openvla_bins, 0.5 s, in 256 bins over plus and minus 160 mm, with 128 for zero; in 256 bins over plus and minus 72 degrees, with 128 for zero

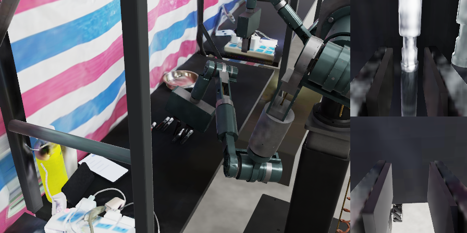R 294 -285 1709, -2 85 53, 48 -46 75, 20. L 15 57 1395, -30 71 64, 83 52 -18, 17. Camera 816, 1 -84 -54

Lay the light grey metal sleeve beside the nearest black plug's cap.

128 128 128 128 128 128 64 136 115 113 128 128 128 54
